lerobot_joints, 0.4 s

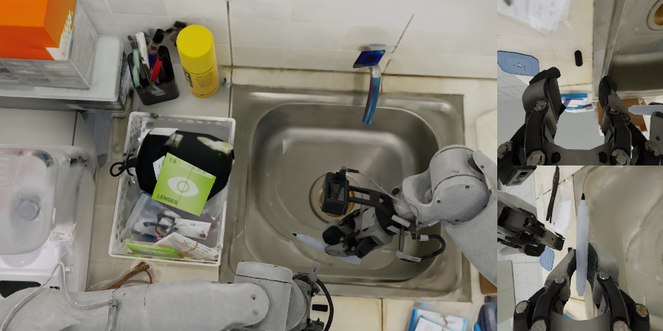R joints -29 -38 22 -84 18 -45 76, 348 -142 99, -32 71 -63, 81 -14 -58, 13. L joints 36 -79 -13 -104 -136 15 77, 252 -109 67, 0 -36 -93, 99 -13 5, 43. Camera 235 -3 1118, 24 0 -97, 1 -100 0
{"right_j1.pos": -28.8, "right_j2.pos": -38.4, "right_j3.pos": 22.0, "right_j4.pos": -84.0, "right_j5.pos": 17.9, "right_j6.pos": -44.6, "right_j7.pos": 75.8, "right_grip.pos": 11, "left_j1.pos": 36.0, "left_j2.pos": -78.8, "left_j3.pos": -12.7, "left_j4.pos": -104.4, "left_j5.pos": -136.3, "left_j6.pos": 15.0, "left_j7.pos": 76.7, "left_grip.pos": 36}

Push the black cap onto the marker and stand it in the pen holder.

{"right_j1.pos": -26.9, "right_j2.pos": -38.0, "right_j3.pos": 19.2, "right_j4.pos": -83.9, "right_j5.pos": 18.2, "right_j6.pos": -45.1, "right_j7.pos": 73.9, "right_grip.pos": 0, "left_j1.pos": 32.0, "left_j2.pos": -81.2, "left_j3.pos": -9.5, "left_j4.pos": -100.7, "left_j5.pos": -140.8, "left_j6.pos": 9.9, "left_j7.pos": 75.2, "left_grip.pos": 36}
